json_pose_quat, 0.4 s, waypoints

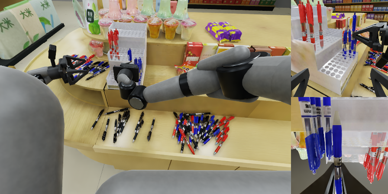R 620 127 301, 99 -12 -11, 12 99 -1, 9. L 600 331 303, 38 -92 0, -92 -38 0, 90. Base. Camera 65 59 663, 70 0 -72, 0 -100 0
{"right": {"position": [0.620, 0.127, 0.301], "rotation": [0.666, 0.042, 0.744, -0.043], "gripper": 0.009}, "left": {"position": [0.600, 0.331, 0.303], "rotation": [0.392, 0.587, -0.395, 0.588], "gripper": 0.090}, "base": [0.000, 0.000, 0.000]}

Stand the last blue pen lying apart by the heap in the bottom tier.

{"right": {"position": [0.620, 0.128, 0.290], "rotation": [0.666, 0.042, 0.744, -0.042], "gripper": 0.000}, "left": {"position": [0.600, 0.330, 0.304], "rotation": [0.389, 0.589, -0.391, 0.591]}}
